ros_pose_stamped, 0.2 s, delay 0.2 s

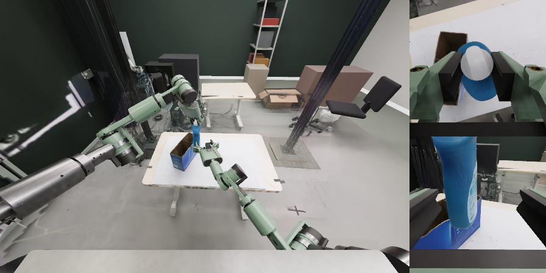R 713 6 293, 95 23 -21, 24 -97 0, 75. L 791 54 381, 45 -14 -88, -31 -95 -1, 30. Base. Camera 103 1 867, 76 0 -65, 0 -100 0
right_pose: {position: {x: 0.7131, y: 0.0058, z: 0.2935}, orientation: {x: -0.771, y: -0.093, z: -0.625, w: 0.076}}
right_gripper: {position: 0.0748}
left_pose: {position: {x: 0.7910, y: 0.0536, z: 0.3814}, orientation: {x: 0.957, y: -0.155, z: 0.241, w: 0.036}}
left_gripper: {position: 0.0295}
base: {forward: 0.0000, left: 0.0000, turn_left: 0.000}

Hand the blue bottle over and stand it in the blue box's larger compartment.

right_pose: {position: {x: 0.6700, y: -0.0009, z: 0.3022}, orientation: {x: -0.772, y: -0.091, z: -0.624, w: 0.081}}
right_gripper: {position: 0.0750}
left_pose: {position: {x: 0.7968, y: 0.1233, z: 0.3767}, orientation: {x: 0.919, y: -0.312, z: 0.229, w: 0.074}}
left_gripper: {position: 0.0135}
base: {forward: 0.0000, left: 0.0000, turn_left: -0.001}
